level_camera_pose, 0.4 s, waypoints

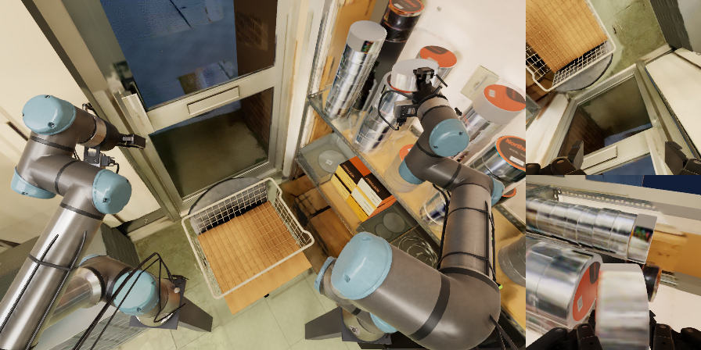R 481 542 694, 15 22 96, -21 -94 25, 51. L -387 652 512, 1 88 47, -100 0 3, 88. Camera 966, 2 84 54, 100 -2 0
R620636423515522596479406525051 L403663378501588547400500503088

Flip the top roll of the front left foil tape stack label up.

R620624423511563577430450551011
